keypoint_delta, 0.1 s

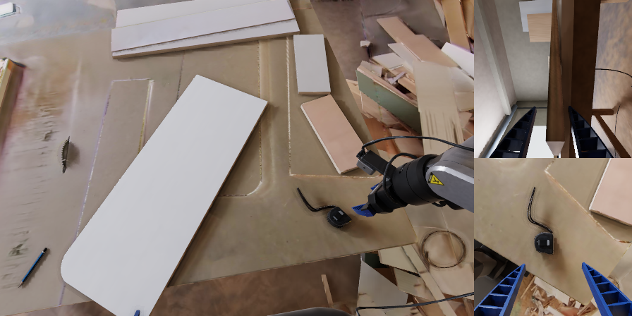R 296 718 238, -22 96 17, 75 5 66, 79. L -327 871 -36, 0 -1 100, 1 100 1, 45. Camera 882, -6 89 46, 100 6 0

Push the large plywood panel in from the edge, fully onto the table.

R500500500497500497504500503 L482486467499535489500527507
